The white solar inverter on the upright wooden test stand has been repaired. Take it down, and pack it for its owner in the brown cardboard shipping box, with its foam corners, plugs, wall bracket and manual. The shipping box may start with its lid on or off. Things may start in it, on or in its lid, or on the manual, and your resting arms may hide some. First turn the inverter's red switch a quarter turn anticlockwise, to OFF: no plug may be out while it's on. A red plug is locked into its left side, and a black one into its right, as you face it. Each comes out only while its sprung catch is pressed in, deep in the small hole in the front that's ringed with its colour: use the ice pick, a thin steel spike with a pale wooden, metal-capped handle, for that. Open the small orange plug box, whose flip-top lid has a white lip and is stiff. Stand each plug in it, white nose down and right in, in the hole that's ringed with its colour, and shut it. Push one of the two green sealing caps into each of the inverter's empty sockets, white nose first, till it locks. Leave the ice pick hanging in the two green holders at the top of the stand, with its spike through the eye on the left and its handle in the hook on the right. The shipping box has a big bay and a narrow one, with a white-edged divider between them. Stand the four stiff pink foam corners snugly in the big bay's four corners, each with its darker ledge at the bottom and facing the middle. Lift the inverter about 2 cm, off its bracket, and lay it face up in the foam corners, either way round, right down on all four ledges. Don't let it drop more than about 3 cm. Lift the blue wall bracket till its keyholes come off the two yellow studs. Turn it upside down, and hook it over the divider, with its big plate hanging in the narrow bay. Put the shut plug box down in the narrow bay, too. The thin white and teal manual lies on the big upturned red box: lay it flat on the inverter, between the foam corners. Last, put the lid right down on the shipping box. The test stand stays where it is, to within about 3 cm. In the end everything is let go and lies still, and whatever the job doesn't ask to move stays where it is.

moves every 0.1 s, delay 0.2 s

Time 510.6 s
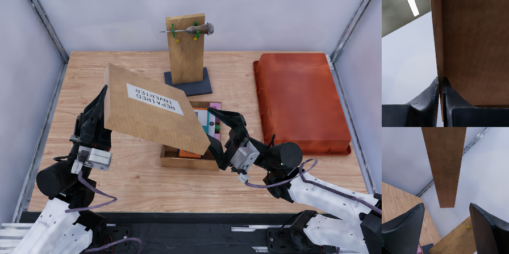C559 R508657343412460525547428551060 L458623343547427550585553498004

L501502502
L501502501
L501501501
L501501501
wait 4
R492495500500499499500
R483489500500500498500
R480487501
R482481505
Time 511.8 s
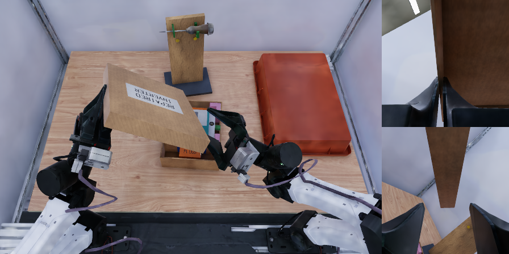C559 R506658343411461524545428552060 L458624344546427551585553498004

R488481509501503500500
R492485509500503500500
R492486507
R493485506
R492484506
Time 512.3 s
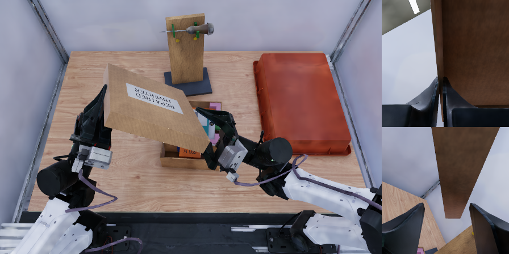C559 R501656343410463524544427553060 L458624344546427551585553498004

R492483507502502502500
R493483506502502502500
R496484505502502502500
R499483504502502502500
R500483503502501503500
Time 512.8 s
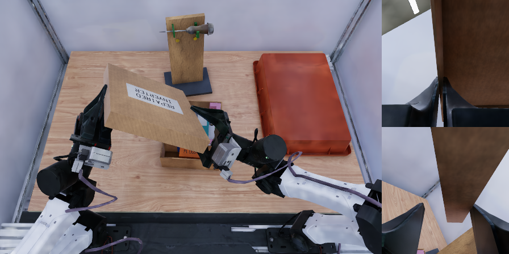C559 R498655344410464524543427553060 L458624344547427551585553498004

R500484503502501503500
R500483503502501503500
R500485502502501502500
R501491502
R501499501
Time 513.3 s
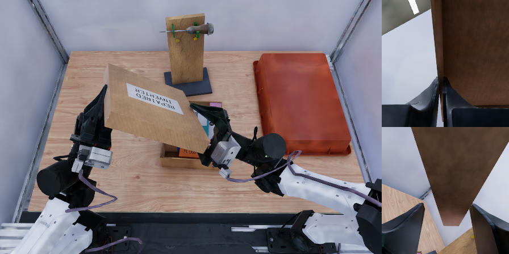C559 R498652344411462524545427551060 L458624344547427551585553498004

R501502501
hold
hold
hold
hold
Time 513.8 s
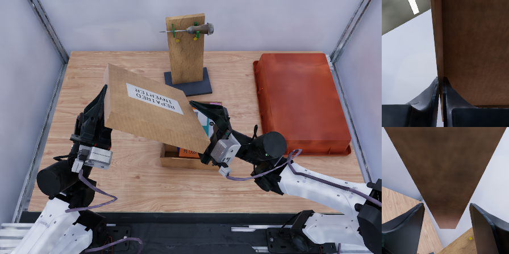C559 R498651345411462524545427551060 L458624344547427551585553498004

R500500499500500500460
R500500499500500500460
R500500499500500500460
R501500500500500500468
R501500500500500500468
R501500500500500500468
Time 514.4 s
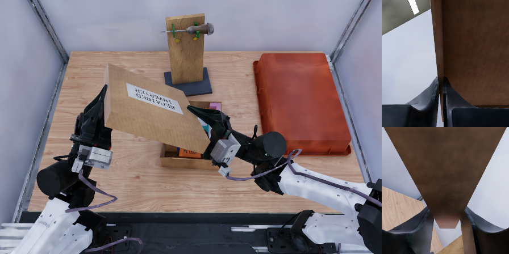C559 R498651345411462524545427551033 L458624344547427551585553498004

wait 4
L500499499501500500519
L501499499501500500519
L493510492501500500517
L486522485
R500499498 L487523486
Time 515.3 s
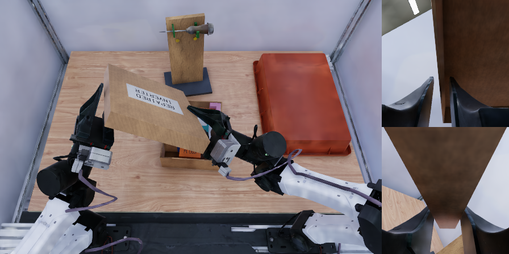C559 R498652345411463525545427552033 L458624344546427550585553498021

R500499499 L488532484
L489534483498503502500
L491533491496502502500
L498524494497503502500
L507516501496505501500
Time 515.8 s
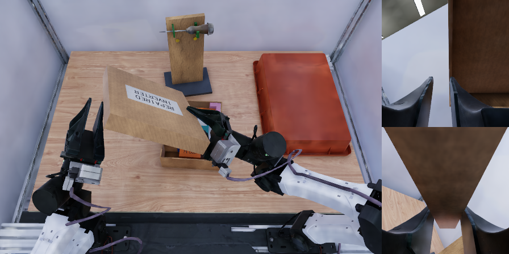C559 R497651344410463524544427552033 L449631336543425550585552505022

R507510508503502496490 L507516505495504501500
R513522517506503492490 L506516506495503501500
R517532523508504488490 L504515506495502501500
R517540524510503485490 L504513505496501501500
R513542521511501483490 L503508503
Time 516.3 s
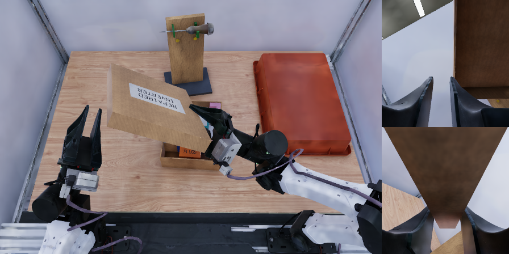C559 R501655349410466527543423547033 L450633336545426549585552501022

R511542519511500483490 L502504501
R512542518511500483490 L499502502
R513543518511500483490 L498501502
R513544518510500483490 L498500501
R513545520510500482490 L498500501
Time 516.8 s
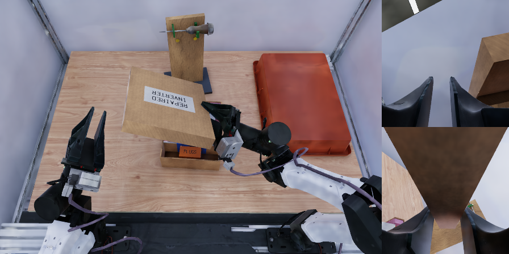C559 R508667359407479529531411535033 L452635336547427550585553497022

R513546520510500482490 L498499501
R513546519510500482490 L498499500
R514549519509500482490
R514550519508500481490
R514549518508500482490
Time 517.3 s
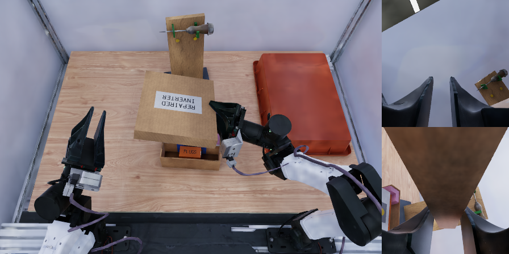C559 R514680368405492532515403521033 L451635337546427551585553499022

R514547518507500483490
R512542516506499485490
R510536513506499487490
R507528511505498489490
R504521508504498491490
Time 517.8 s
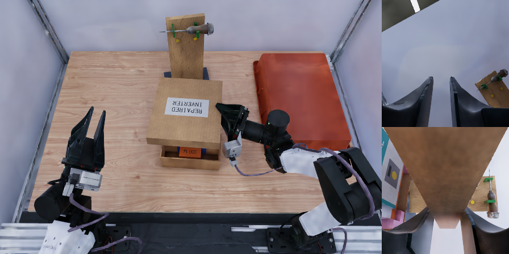C559 R521695376407507536497401511033 L451635337546427551585553499022

R501517505503498494490
R499515503501497496490
R498514503500497498490
R498513502
R498510502
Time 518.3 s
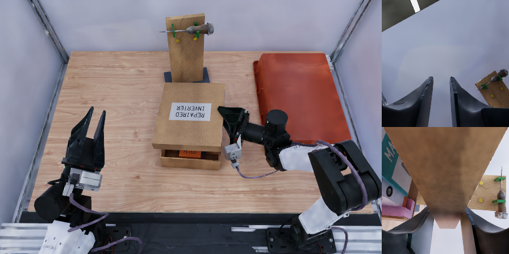C559 R522702378408513537489401508033 L451635337546427551585553499022

R498508501
R499507500
R499505499
R499504498
R499503498
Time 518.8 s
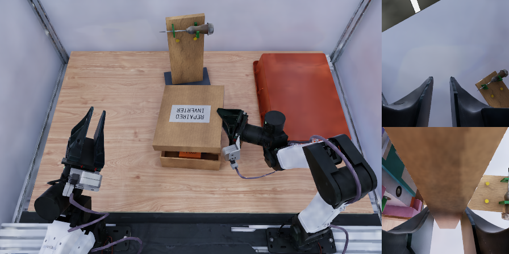C559 R522705379408513537489401508033 L451635337546427551585553499022

R499504497
R499505497
R499505497
R499505497
R499504498
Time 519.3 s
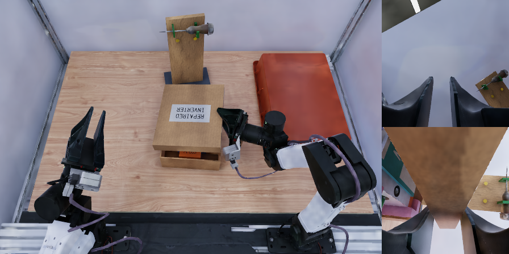C559 R522705379408513536489401507033 L451635337546427550585553499022

R499502499
hold
hold
hold
hold
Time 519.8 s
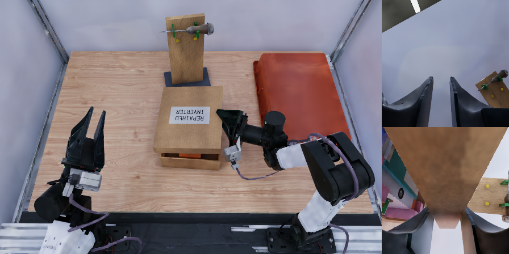C559 R522705378407513535489401507033 L451635337546427550585553499022

R501505500
R500510499
R500515499
R500518498
R500511499
R500506498
R501503497
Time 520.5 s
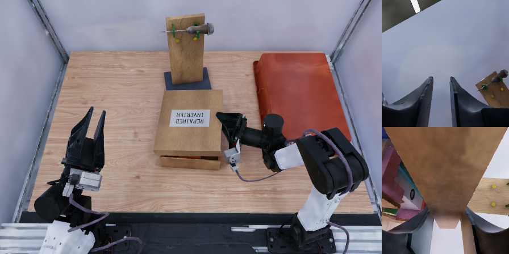C559 R522711378407514534489401509033 L451635337546427550585553499022

R503502495
R505503494
R505502495502500499490
R504501496503500499490
R502501497505499499490
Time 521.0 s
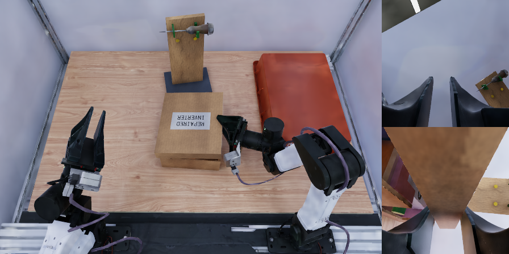C559 R523712377407513535489401508033 L451635337546427550585553499022

R501503498506499499490
R501503499505499500490
R501503499
hold
R500498499
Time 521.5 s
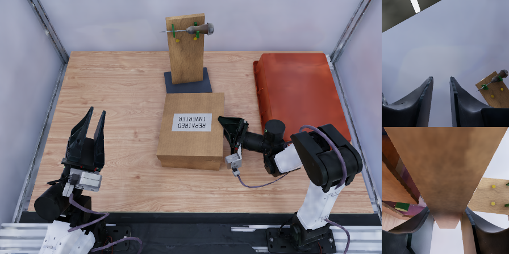C559 R524714377407512535488401503033 L451635337546427550585553499022

hold
hold
R500501498
R500502499
hold
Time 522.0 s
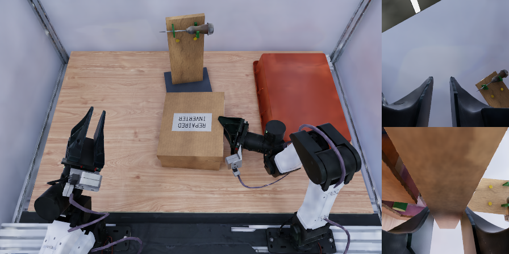C559 R524713376407511535488401501033 L451635337546427550585553499022

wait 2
R500504500
R500508500
R500512500
R500513500
R500507500501500500514
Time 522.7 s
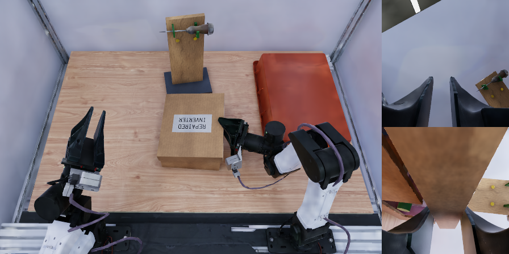C559 R524716376407512535488401502033 L451635337546427550585553499022

R500501500502500500514
R500498500501500500513
hold
hold
hold
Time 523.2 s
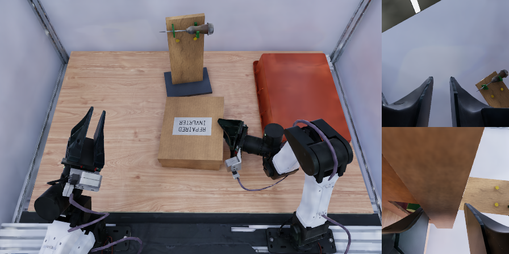C559 R524718376407512535488401502045 L451635337546427550585553499022

hold
R501504500500500496500
R501509500500500493500
R501513499499500490500
R502514500498501488500
R508509501499501491500
R514506501499501493500
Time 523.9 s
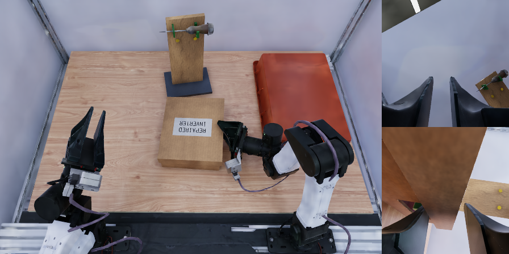C559 R524721376408518534481402501045 L451635337546427550585553499022

R517496502499501496500
R517485500
R512468497
R508458495498498499500
R504471495496498499500
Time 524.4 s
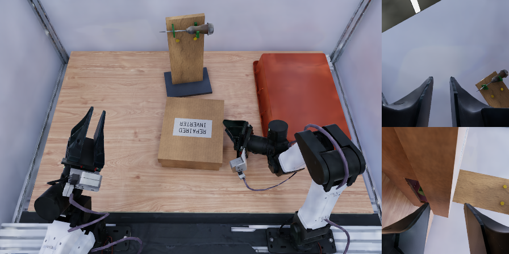C559 R530717377410522537476403499045 L451635337546427550585553499022

R501487498494498499500
R499503500493498499500
R499509500493499499500
R499504502495499500500
R499502503497499500500
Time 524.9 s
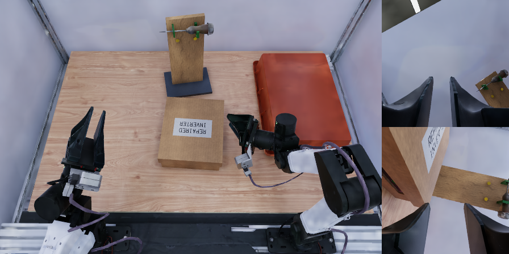C559 R531709375409522536476403499045 L451635337546427550585553499022

R499501503
R499500503
hold
hold
hold
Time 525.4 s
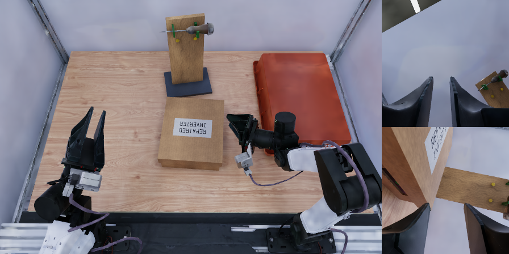C559 R531710376409524534476403502045 L451635337546427550585553499022

hold
R504488500497501502500
R507476500493502503500
R511465500490503504500
R512457498489503505500
R508472496489502504500
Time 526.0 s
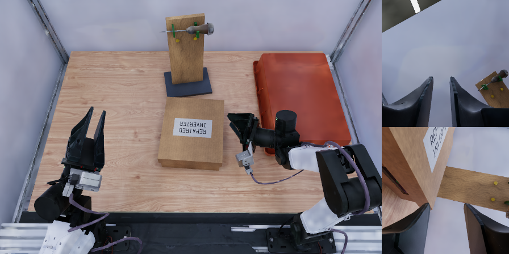C559 R533706377409524535477403506045 L451635337546427550585553499022

R504492493489501503500
R501508493490501501500
R500509494492501501500
R500505495495501501500
R500503496496500501500
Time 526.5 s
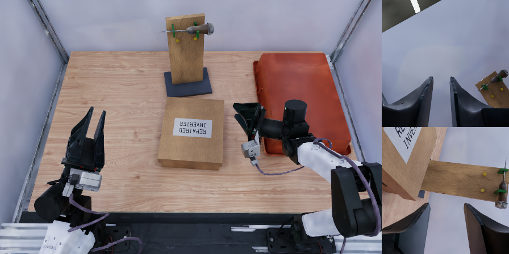C559 R535697377409523535480403512045 L451635337546427550585553499022

R500503496
R500502497
R500501497
R500500497
R500500497
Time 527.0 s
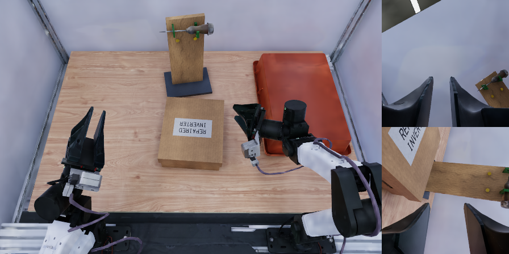C559 R535698376409523535481403515045 L451635337546427550585553499022

R500501498
R500502498
R500503499
R500502500
hold
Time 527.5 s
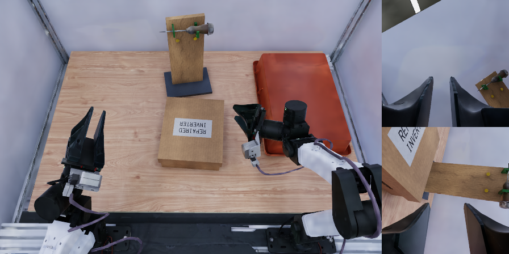C559 R535698376409523534481403515045 L451635337546427550585553499022

hold
hold
hold
hold
hold
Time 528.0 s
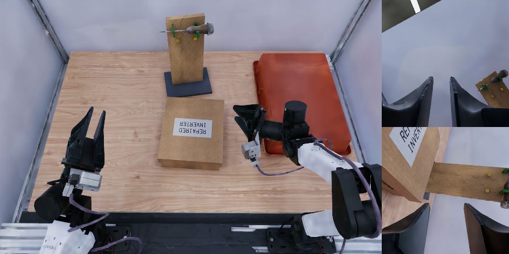C559 R535698376409523534481403515045 L451635337546427550585553499022

hold
hold
hold
hold
hold
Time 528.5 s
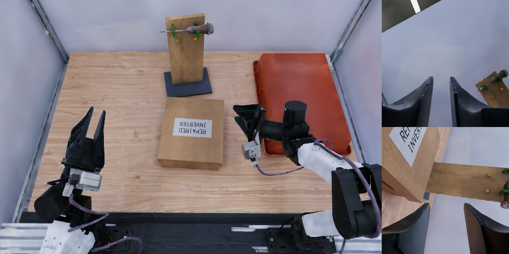C559 R535698376409523534481403515045 L451635337546427550585553499022

hold
hold
hold
hold
hold
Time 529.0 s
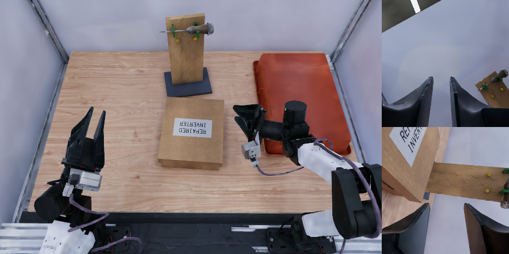C559 R535698376409523534481403515045 L451635337546427550585553499022

done
